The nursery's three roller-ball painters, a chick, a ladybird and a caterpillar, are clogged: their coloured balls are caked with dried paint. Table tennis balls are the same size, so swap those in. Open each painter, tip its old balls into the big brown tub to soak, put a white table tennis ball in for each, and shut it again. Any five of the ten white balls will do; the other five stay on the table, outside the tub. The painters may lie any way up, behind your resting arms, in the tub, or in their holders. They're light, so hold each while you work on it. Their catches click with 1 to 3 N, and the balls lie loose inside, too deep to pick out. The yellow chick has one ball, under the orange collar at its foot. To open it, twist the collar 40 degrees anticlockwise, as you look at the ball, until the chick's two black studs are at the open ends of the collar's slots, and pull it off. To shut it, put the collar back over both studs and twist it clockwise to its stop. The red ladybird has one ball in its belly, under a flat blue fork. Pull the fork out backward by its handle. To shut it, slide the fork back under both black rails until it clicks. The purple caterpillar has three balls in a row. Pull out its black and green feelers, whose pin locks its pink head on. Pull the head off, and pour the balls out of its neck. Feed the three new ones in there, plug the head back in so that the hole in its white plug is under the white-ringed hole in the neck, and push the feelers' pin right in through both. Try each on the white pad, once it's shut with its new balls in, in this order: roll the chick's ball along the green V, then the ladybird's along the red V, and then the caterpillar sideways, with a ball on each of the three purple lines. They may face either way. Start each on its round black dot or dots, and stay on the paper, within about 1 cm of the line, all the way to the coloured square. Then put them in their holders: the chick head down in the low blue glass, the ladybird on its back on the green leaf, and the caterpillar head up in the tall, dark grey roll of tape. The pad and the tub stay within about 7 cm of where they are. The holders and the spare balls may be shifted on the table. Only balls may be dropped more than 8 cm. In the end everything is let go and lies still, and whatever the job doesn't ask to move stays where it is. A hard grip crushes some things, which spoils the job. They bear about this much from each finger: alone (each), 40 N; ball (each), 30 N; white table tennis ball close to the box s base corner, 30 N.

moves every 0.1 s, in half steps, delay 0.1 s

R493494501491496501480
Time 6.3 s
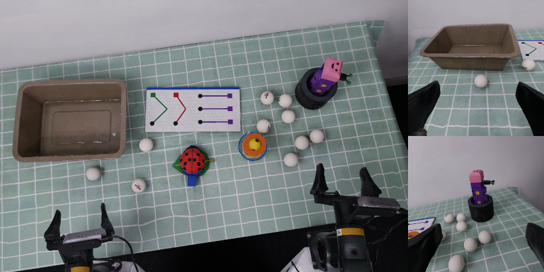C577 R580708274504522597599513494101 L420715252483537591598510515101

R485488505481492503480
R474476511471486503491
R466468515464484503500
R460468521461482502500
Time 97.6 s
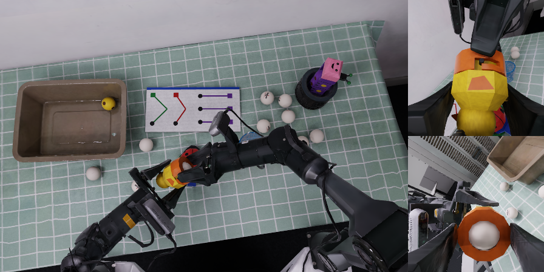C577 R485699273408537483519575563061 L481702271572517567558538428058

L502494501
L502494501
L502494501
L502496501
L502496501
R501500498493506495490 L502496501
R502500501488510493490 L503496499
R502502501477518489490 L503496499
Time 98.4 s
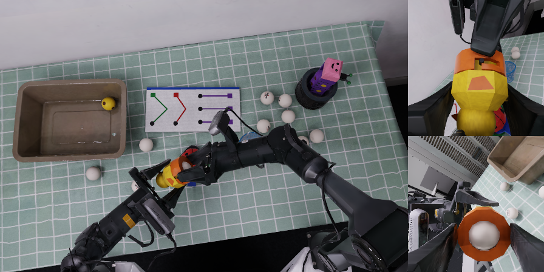C577 R485699273409537483520576562061 L481702272572517567558537428058

R501502503469524486490
R500504504463528485490
R500504504461530484490
R500500500500500500490 L499496502
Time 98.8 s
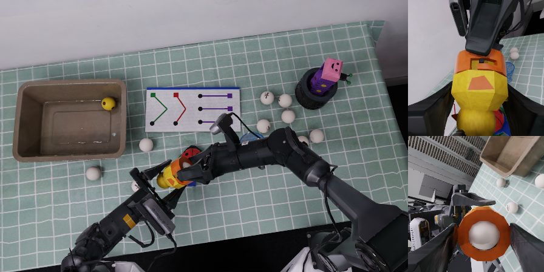C577 R485699273410541486531583547061 L481702271573517567558536427058

R500500500500500500490 L499496502
L499496502
hold
hold
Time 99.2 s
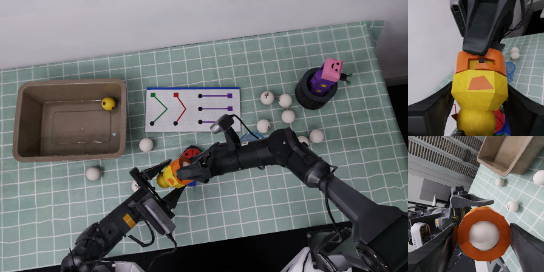C577 R485699273410541487531583546061 L481702272573516567558537428058

R503498499499500497490
R504496500497502497490
R504498500490508494490
R504500500482512491490
R504502501474518490490
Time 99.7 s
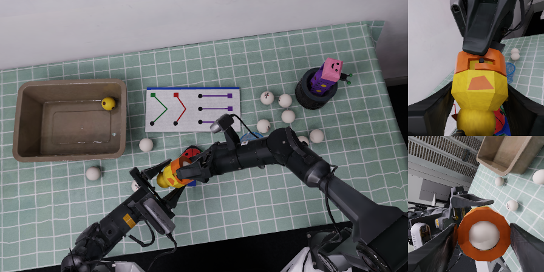C577 R485698273410542487533584544061 L481702272573516567559536428058

R504502501470522488490
R504504501468524489490
R505504504468524489490
R503502503470522490490
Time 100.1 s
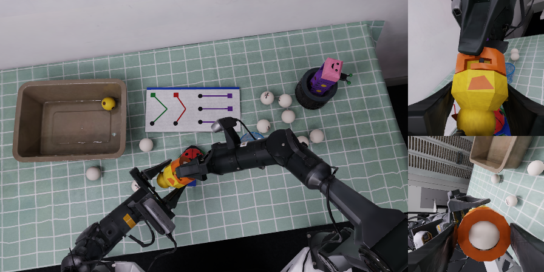C577 R485698273412545488541587529061 L481702272573516567559536427058

R503502503473520492490
R503502503477518493490
R503502503481516493490
R503502503485514494490
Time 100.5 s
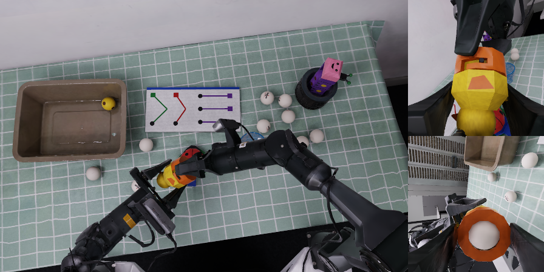C577 R485699273413548489546587518061 L481702272573516567558536428058

R503502503487512495490
R503502503493510497490
R503502503494508498490
R503502503496508499490
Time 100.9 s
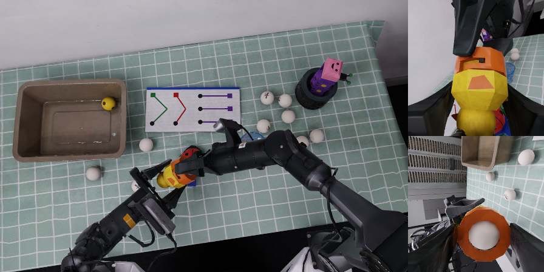C577 R485699273413549490547587513061 L481702272573516567558537428058

R503502503496508499490
R503502503496506499490
hold
hold
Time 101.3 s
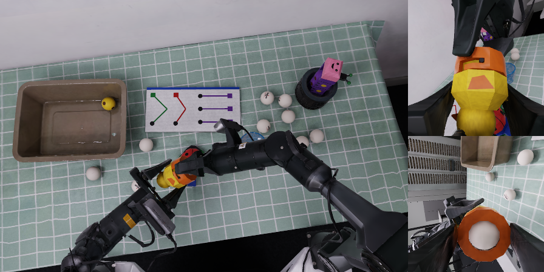C577 R485698273413549490548587512061 L481702272573516567558538428058

hold
hold
hold
hold
R500502500500500500517 L498506499
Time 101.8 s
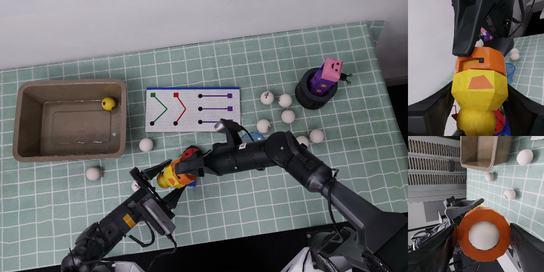C577 R486698273413549491548587511061 L481702271573516567558537428058

R501500498503496499517 L498508499497500501490
R501500498506494500511 L498510499
R498498499511492500500 L496520499495498507490
R523484503511494500500 L496520499495500507490
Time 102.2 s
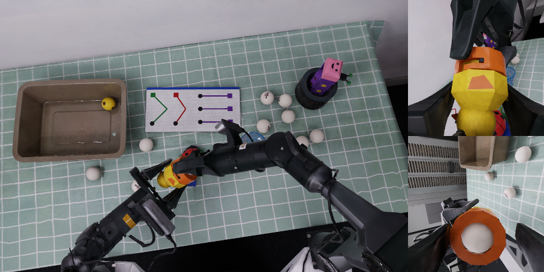C577 R486699272413549491548587507077 L481700271574513567559537428058

R545472505511494500500 L496520500495498507490
R569464506513498501500 L499528504496500516490
R584464510515504500500 L500536511496500522490
R573468505514504501500 L499538513497500525490
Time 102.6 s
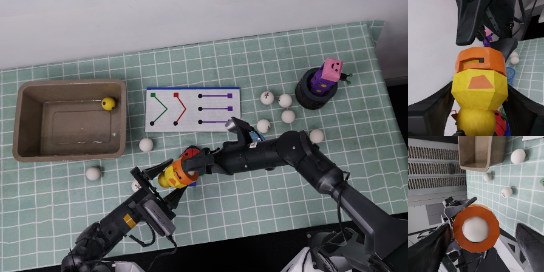C577 R495696274413550494549587505077 L482699272574513566557540428058

R572474503518512503500 L499552519497500535490
R577482502520522504500 L501566524497502544490
R558486501518518503500 L499564519495502539490
R528484505518508503500 L496568520496502542490
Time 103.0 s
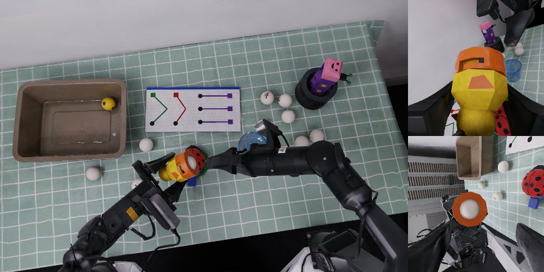C577 R507695274413549506550587500077 L483702276572521567550551430058

R507480505516498504500 L497570525496502548490
R500478504516496504500 L494576530498504555490
R499478502516494502500 L490578530499504558490
R499478502514494501500 L486576529500506558490
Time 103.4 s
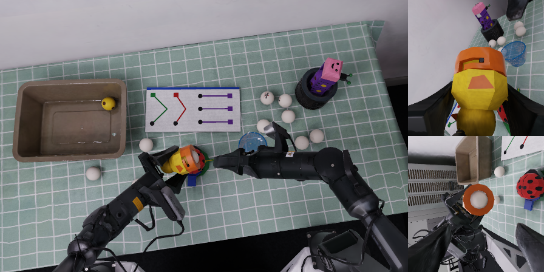C577 R508695274413549509549587501077 L483708281567533566536563431058

R499482502512494503500 L484574528500506558490
R499486504508496501500 L482572529500506558490
R497488501506496500500 L477570530500506558490
R498492499 L474568528500506558490
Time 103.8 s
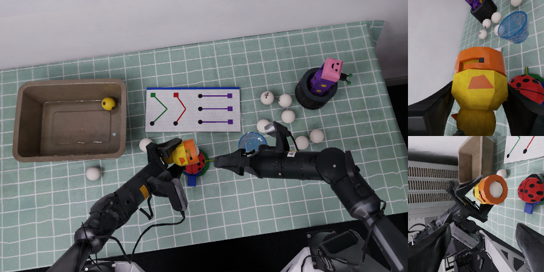C577 R508693275413548510549587506077 L482714287559546566516574434058

R499496497 L472566528499506558490
L470562527498506559490
L467560528498506559490
L463558528500506560490
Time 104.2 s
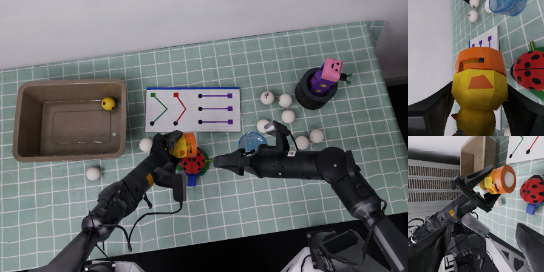C577 R508693275413547510548587507077 L480719293549558565493577437058

L459554527500506560490
L457552526500506560490
L455548527500506560490
L452544528500506560490
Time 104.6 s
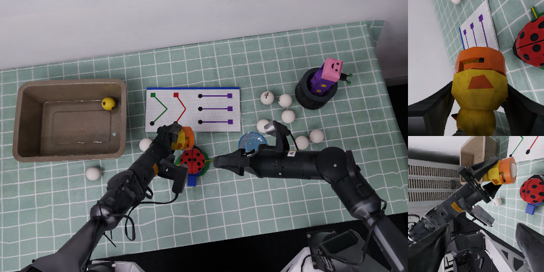C577 R508693275413548510548587507077 L477722299536566566469575442058

L450540528500504560490
L449536525497504561490
L449532525497502561490
L447530524495502561490
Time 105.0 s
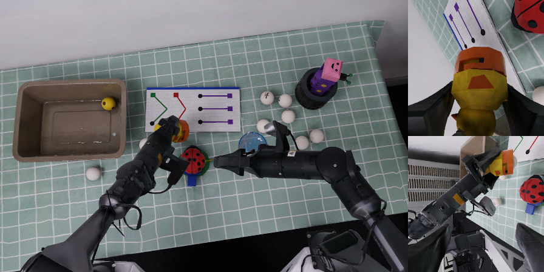C577 R508693275413548510549587507077 L473724305521571567447566447058

L445528523495502561490
L444522523495502561490
L442520520495502562490
L441516519495502562490
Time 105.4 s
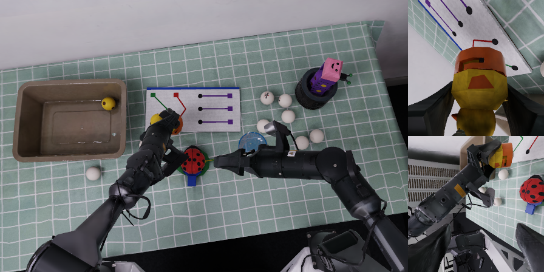C577 R508693275413548510549587507077 L468724310504573568430551449058

L441512518494500564490
L439510517494500564490
L440510515494498564490
L441516513493498562490
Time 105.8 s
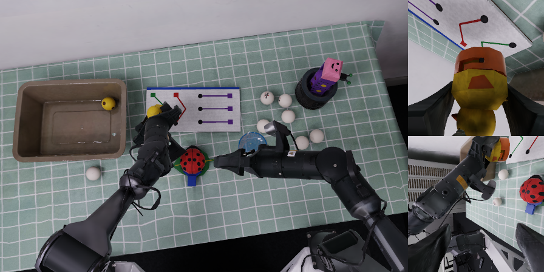C577 R508693275413548510549587507077 L463724315487572568418531452058

L444522512493496562490
L453532505494496547490
L462536498496496533490
L468534494496494522490
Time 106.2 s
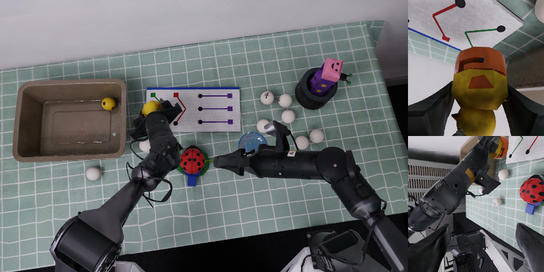C577 R508693275413548510549587507077 L460726318475569568413514453058

L470532490495494517490
L472534489495494517490
L472534489495494517490
L472534489496496516490
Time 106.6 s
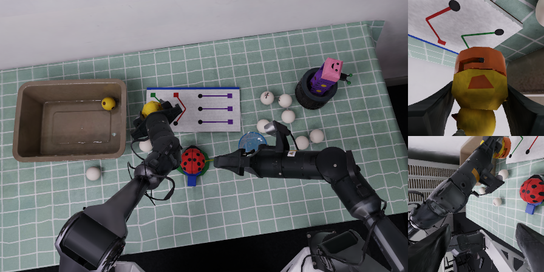C577 R508693275413548510549587507077 L459729318473569567413513453058

L472532489496496516490
L474526490496496516490
L476520490496496516490
L476516490496496516490
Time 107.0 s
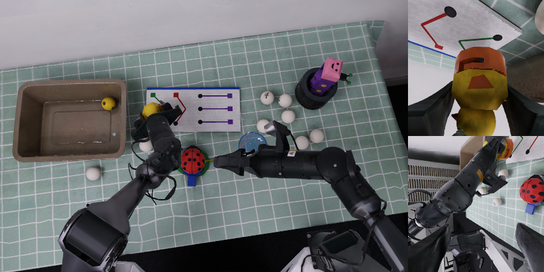C577 R508693275413548510549587507077 L459732318473569567413512453058

L477514489497496514490
L477514489497496514490
L476514490497496514490
L476512490497496514490
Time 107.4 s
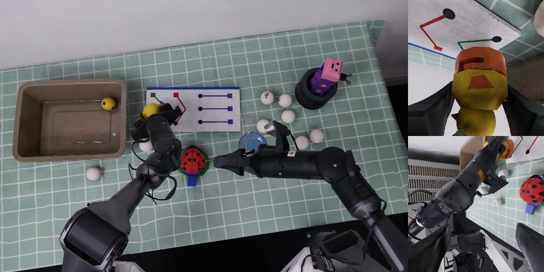C577 R508693275413548510549587507077 L459733318472569567413510453058

L481506493498496510490
L487502495500496506490
L494500498
hold
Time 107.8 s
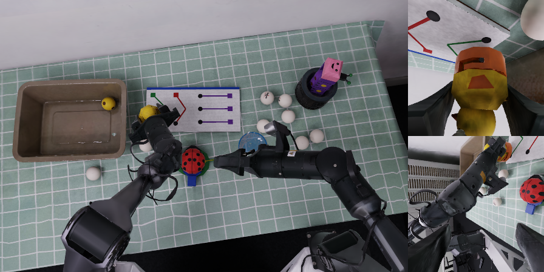C577 R508693275413548510549587507077 L456733317467568566413506451058

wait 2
L496514499494500498490
L493528497490500498490
L494532498488500497490
L496532499489500496490
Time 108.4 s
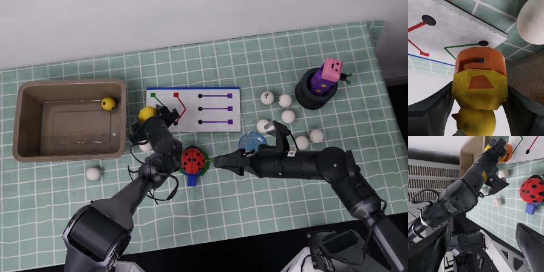C577 R508693275413548510549587507077 L455736316466570563413503450058

L502522501493500495490
L505514504496502494490
L508508507498502495490
L510504508
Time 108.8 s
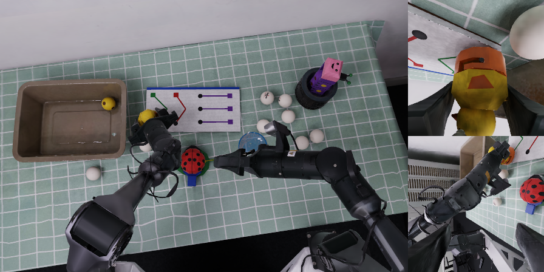C577 R508693275413548510549587507077 L455739315466572561413502450058

L517502516
L524500520
L529500524
L527500524
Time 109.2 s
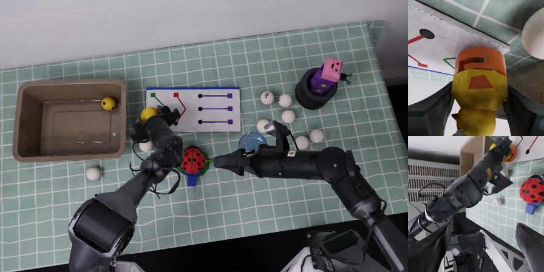C577 R508693275413548510549587507077 L457739318467572561413503450058

L527500524
L527500524
L528500522
L528500522
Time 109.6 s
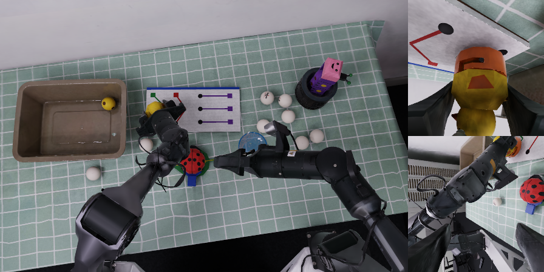C577 R508693275413548510549587507077 L461739322467572561413503450058

L530500523
L530500523
L525500519
L522500515500502496490
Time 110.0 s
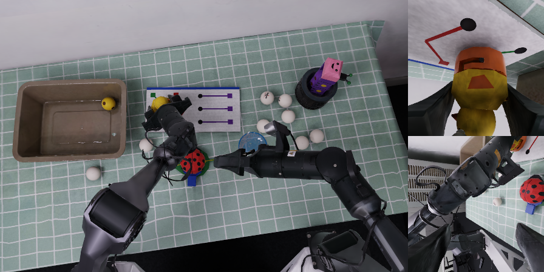C577 R508693275413548510549587507077 L464739326467572561413503450058

L517500511
L515500510
L507500509
L499500508
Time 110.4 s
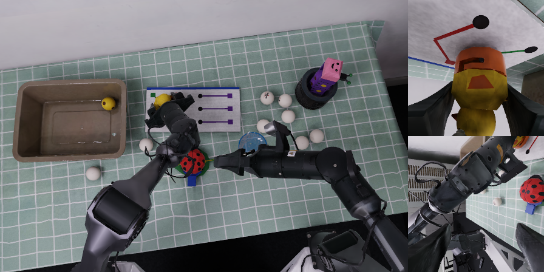C577 R508693275413548510549587507077 L466739327468572561413503451058

L490500513
L486500520
L481500527
L481500531
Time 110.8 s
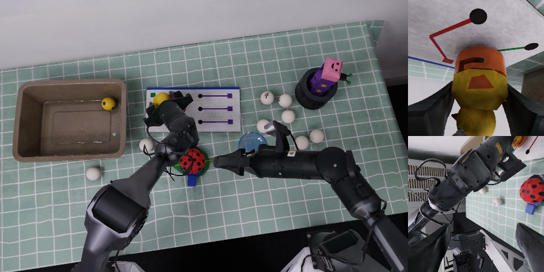C577 R508693275413548510549587507077 L463739329467572561413502450058

L483500532
L484500530
L484500530
L482500529
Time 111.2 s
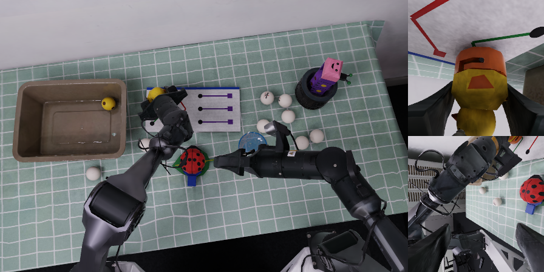C577 R508693275413548510549587507077 L460739333467572561413502450058

L481500531
L481500531
L487500527
L491500522
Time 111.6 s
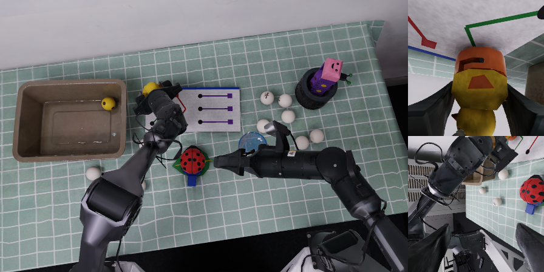C577 R508693275413548510549587507077 L456739337467572561413502450058

L495500517
L498500516
L499494513
L503490510
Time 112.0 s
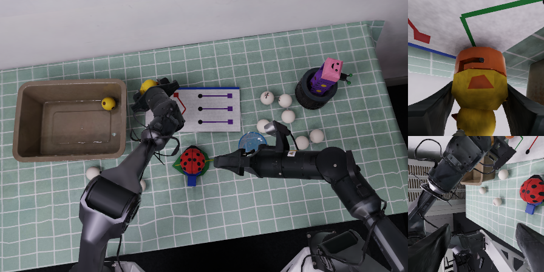C577 R508693275413548510549587507077 L455739338467572560413502450058

L505468509
L506444507
L504448506
L502456505506500496490
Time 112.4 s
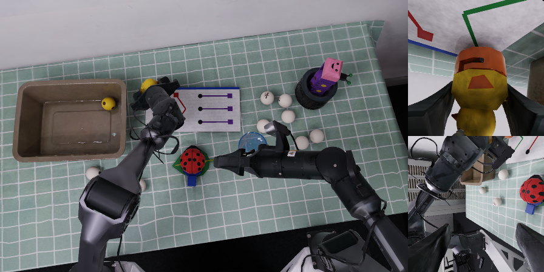C577 R508693275413548510549587507077 L456736338468573560413502451058

L501472507506500496490
L501480507
L502480505
L501480507
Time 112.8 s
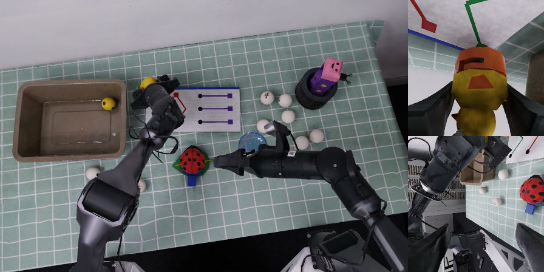C577 R508693275413548510549587507077 L456735338468573560413502451058

L502484505
L500488504
L500494504
L500496504
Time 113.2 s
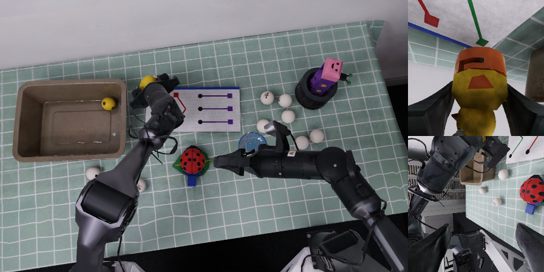C577 R508693275413548510549587507077 L456733338468573561413503451058

L503498503
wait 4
R496494505495502502500 L500492494502500490490
R490490509490504504500 L503482488506502479490
R485484516480506507500 L506472479511504468490
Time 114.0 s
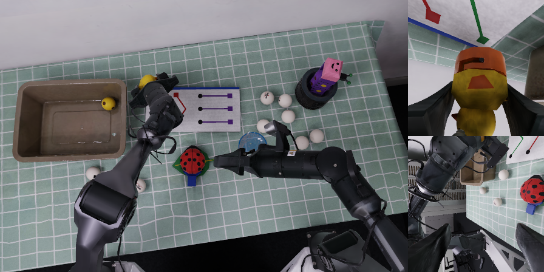C577 R507692275412547510548588505077 L456731338472573562413508451058

R479482520475506509500 L508468473514506460490
R476478523470506512500 L512466470515506457490
R475476525470508512500 L514466469514504454490
R477476525467508513500 L516466465514504454490
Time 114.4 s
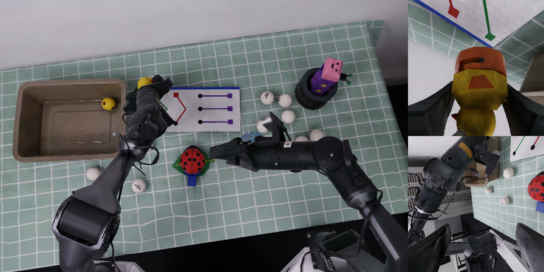C577 R504689279411545507544589492077 L457724333490572569416531455058

R476476527467508513500 L519466462514504454490
R476476527467508513500 L520466461515504452490
R478476528467508513500 L520464461515504452490
R478476528467508513500 L521462459513502451490
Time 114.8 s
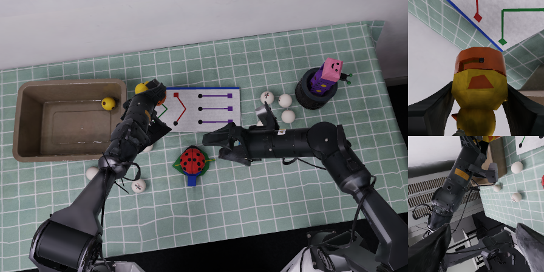C577 R500685283408540503538589475077 L459718327509566575426555460058

R478474528467508513500 L521460457513502451490
R476474527467508513500 L522460455513504451490
R474476526467508513500 L522460455514504449490
R469478529467508513500 L523458453514504449490
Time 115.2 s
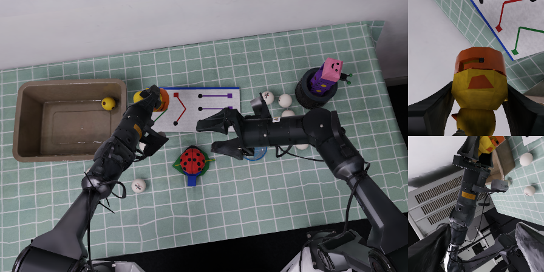C577 R496681288406535501531585458077 L462711320525556579444575465058

R464480526467506513500 L523458453513506451490
R449488521472506510500 L524456451513506451490
R437498512477504508500 L522454451512506449490
R433508506485502505500 L520452450514506449490
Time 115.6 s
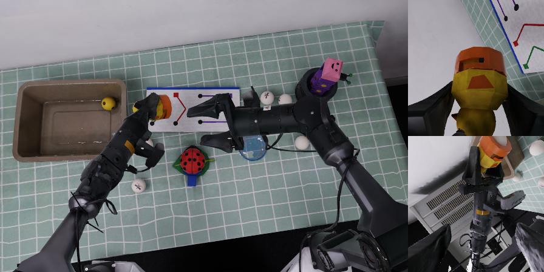C577 R489679291405530499526579445077 L465704312539541582463589473058

R434514508492504503500 L518450449514506449490
R458512509 L514448449514506449490
R479506509 L512446449514504449490
R493500508 L508450452513504451490
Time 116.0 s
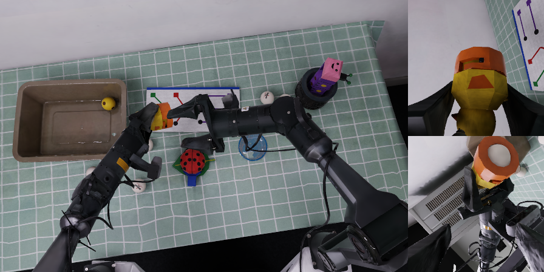C577 R481681290405530497526578443077 L467696304550524583486597481058

R496498509 L504454458511502457490
R496500509 L501460466510502463490
R499500508 L500474478506502474490
R499500504 L498478482506502479490
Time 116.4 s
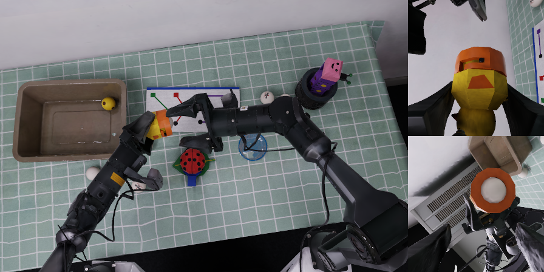C577 R481681291404529499524578442077 L468689298554509584504599486058

L496482483506500481490
L496482483506500481490
L496482483504500480490
L495482485503500482490
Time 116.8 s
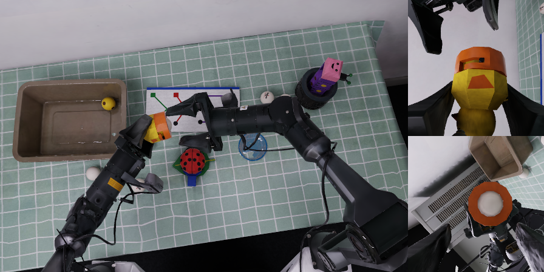C577 R481681292404529499524578442077 L467687296554503584512599489058

L495484485505500483490
L495484485505500483490
L498488488503500486490
L499492493502500490490
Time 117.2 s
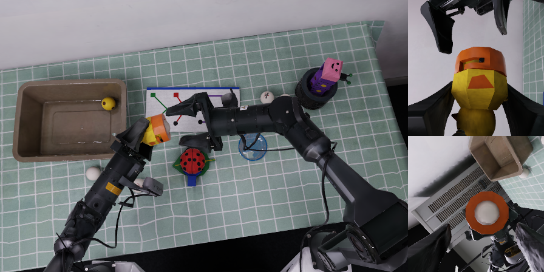C577 R481681292404529499524578442077 L467684294554497584518598492058

L500496496501500492490
L500498496500500494490
L501498496500502494490
hold
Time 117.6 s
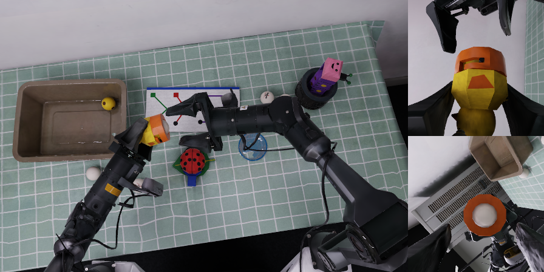C577 R481681292404529499524578442077 L466684294554496584519598492058

hold
hold
L497504501
L499504502
